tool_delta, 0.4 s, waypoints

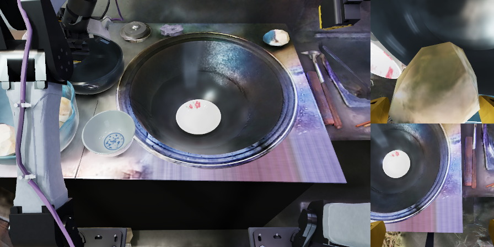R 269 217 337, -1 87 49, 100 1 0, 93. L -332 427 564, -56 82 9, 33 32 -89, 75. Camera 544, -1 82 57, 100 1 0

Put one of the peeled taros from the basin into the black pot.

R500500500500500500501 L519516539492497507460
